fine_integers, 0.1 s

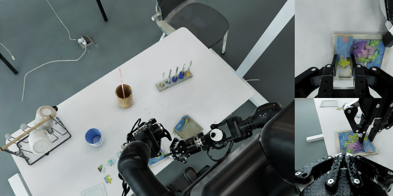R 232 59 18, 30 82 -49, 94 -34 0, 0. L 312 90 17, 0 0 -100, -98 18 0, 28. Camera 157 236 1108, 32 -24 -92, -60 -80 0
23250,5947,1816,-18900,-13266,-11025,0,31246,8962,1723,20112,-24090,22,2792

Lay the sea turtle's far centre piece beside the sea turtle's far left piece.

23251,5961,1820,-18919,-13268,-11011,0,31314,9208,2799,20123,-24084,29,2496
